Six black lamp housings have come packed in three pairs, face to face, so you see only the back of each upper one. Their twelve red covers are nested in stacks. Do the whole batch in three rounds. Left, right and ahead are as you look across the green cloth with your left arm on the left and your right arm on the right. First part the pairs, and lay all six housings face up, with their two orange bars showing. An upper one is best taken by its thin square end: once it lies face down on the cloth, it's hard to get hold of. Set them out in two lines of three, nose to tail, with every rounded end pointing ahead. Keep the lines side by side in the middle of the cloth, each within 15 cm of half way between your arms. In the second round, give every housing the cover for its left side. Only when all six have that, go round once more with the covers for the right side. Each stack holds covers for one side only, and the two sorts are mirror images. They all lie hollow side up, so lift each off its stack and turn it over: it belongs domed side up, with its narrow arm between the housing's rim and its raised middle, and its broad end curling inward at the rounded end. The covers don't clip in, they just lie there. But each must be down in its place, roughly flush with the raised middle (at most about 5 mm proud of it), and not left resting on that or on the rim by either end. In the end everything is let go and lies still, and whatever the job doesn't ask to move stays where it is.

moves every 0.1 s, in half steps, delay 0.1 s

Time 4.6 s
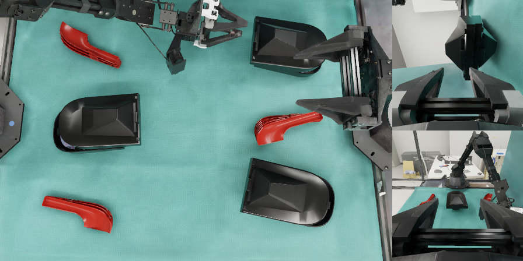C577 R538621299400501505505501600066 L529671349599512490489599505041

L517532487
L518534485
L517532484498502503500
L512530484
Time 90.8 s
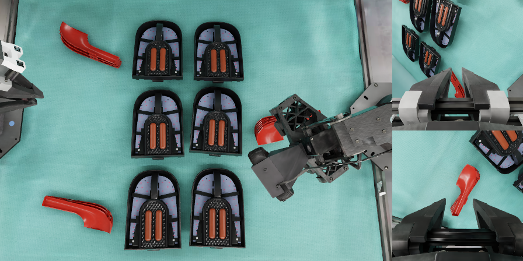C577 R551663286491597521450477583044 L435644300557582500426551455015

R545554558508550514500
R524560533505528508500
R508550517502512504500
R499528506
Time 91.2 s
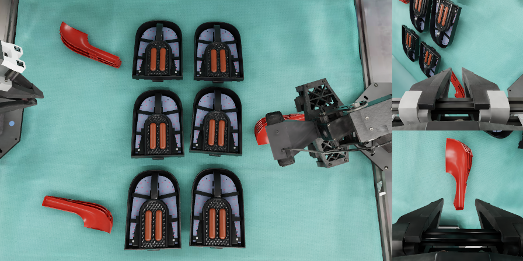C577 R557671294491596527476472593050 L435644300557582500426551455015

R499516506
R500508504
R498506503
R498504503
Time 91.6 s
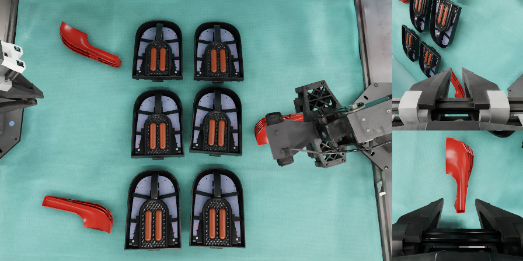C577 R558673294490596527476472593050 L435644300557582500426551455015

R498504503
R498502503
hold
hold
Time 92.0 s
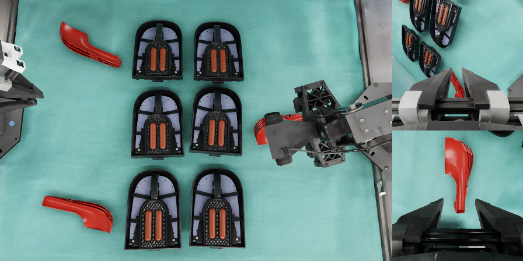C577 R558673295491596527476471593050 L435644300557582500426551455015

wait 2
R488512504500500500492
R478526510500500500491
R462544519500500500480
R455552524500500500484
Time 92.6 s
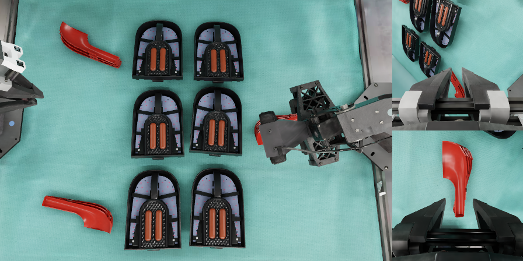C577 R555678297492596528477471593036 L435644300557582500426551455015

R464538518499500502491
R474530512
R479530508
R487526506
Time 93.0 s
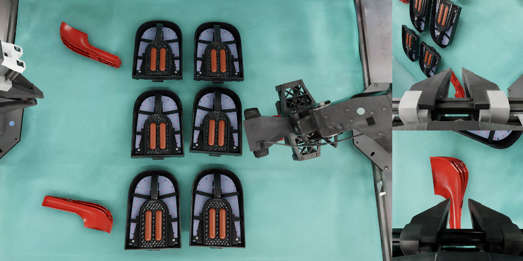C577 R551685299492596528478471593027 L435644300557582500427551455015

R492516505
R499508502
R502504501
R504502500
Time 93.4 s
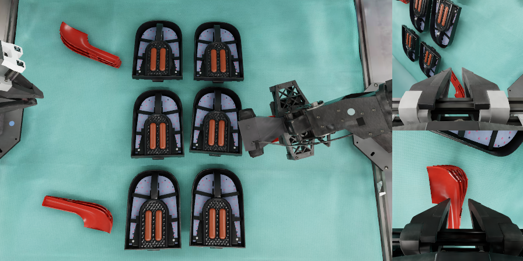C577 R549687300491596527478471593027 L435644300557582500427551455015

R504502500
R503502502500500500474
R503502502501500498474
R503500502501500498486
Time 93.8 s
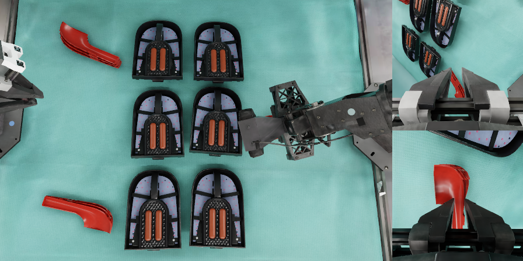C577 R549687300491596527478471593011 L435644300557582500427551455015

R503500502501500498494
R503500502501500498494
R503500502501500498494
R502484501
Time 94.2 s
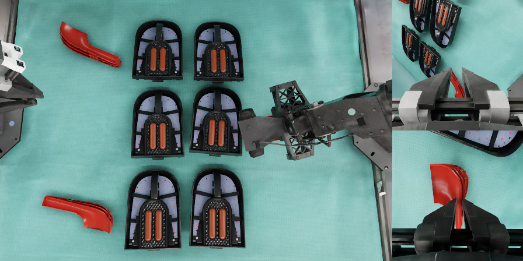C577 R549687300491596527478471593007 L435644300557582500427551455015

R502468501
R500454500
R490446497
R484456495498498508496
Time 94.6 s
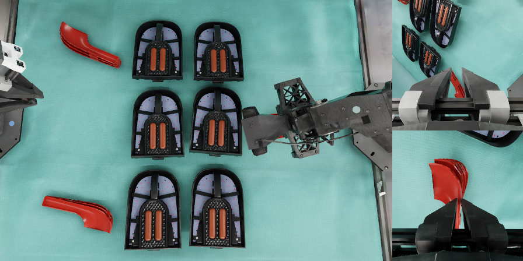C577 R552684301495596529477471593005 L435644300557582500427551455015

R483472494498498508497
R483482494498500508497
R484484492498498508497
R484484492498498508497
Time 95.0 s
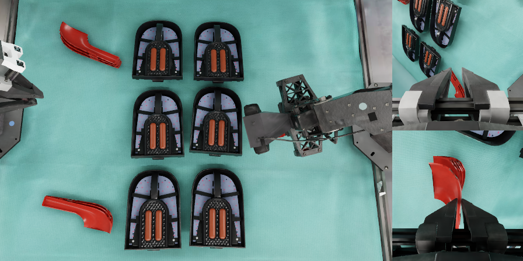C577 R552681301494596529477471593004 L435644300557582500427551455015

R482484491498498508497
R485488493
R491494495
R495496497
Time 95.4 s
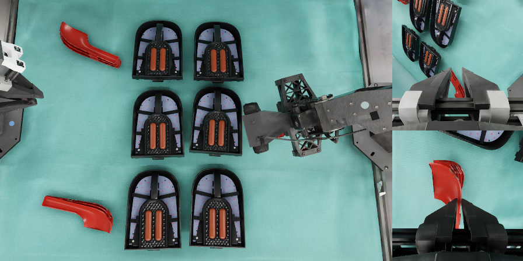C577 R550680301492596528478471593004 L435644300557582500427551455015

hold
hold
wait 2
R501494498490508501497 L522498499490488494500
R502488497480518506497 L540498499480474488500
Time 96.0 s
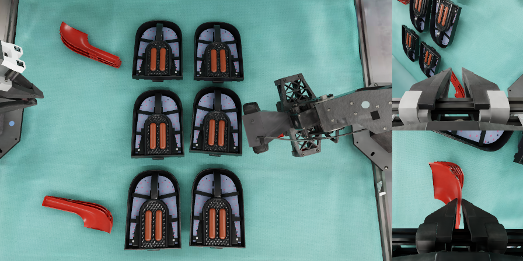C577 R550679300491596527478472593004 L435644300557582499427551454015

R494472499465536516497 L566496500466458479500
R487462502454548526497 L578498498456450476500
R470454510453556535497 L584500497450446474506
R458454514457558539497 L581502498448448473506
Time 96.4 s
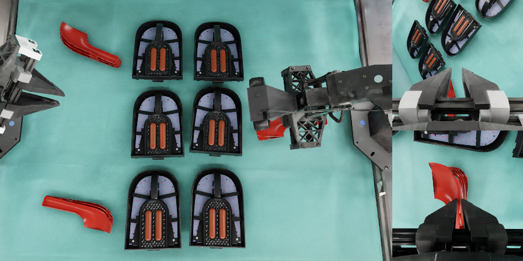C577 R547674299483598509500491600004 L447643300567574499449545426016

R448458527465560542497 L577502497447452472507
R443460536470564542497 L575500496444454473500
R440466548474568543497 L570500496441456474505
R439470554477568542497 L567500494439460472500
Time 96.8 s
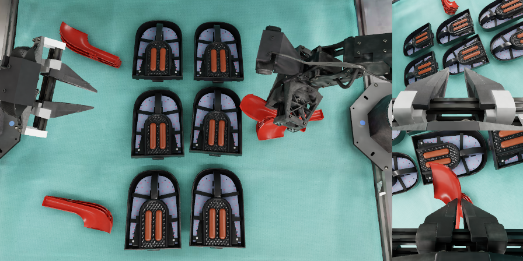C577 R536664303458591500535516593004 L460643301578562498483519403024

R436474559478566543497 L561498495439462472500
R434476563480564544497 L559498496438464471500
R430480558476560546497 L553498497435466472505
R429484551474556550497 L550498495433468471505
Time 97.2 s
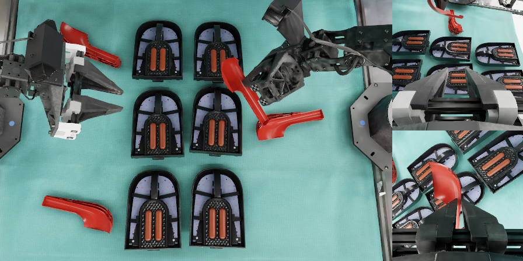C577 R520655314433574512561544566004 L473643301589546499512475404028

R425482534468548553497 L542496493433474471505
R424482521464540555497 L540496489436480470500
R427480493454526556497 L534496490436484470500
R428478468453510558497 L531496491433484471500
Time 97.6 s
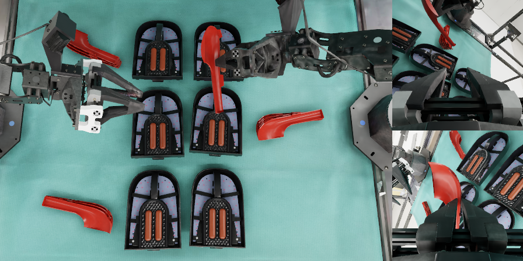C577 R508649320418554520557573537004 L480644300595532498520437425032

R438478441452494555497 L524496491432488473506
R449480429448486550497 L521494492432488473506
R468488434454484537497 L514494492432492473506
R481494446464484525497 L511494493431494472500
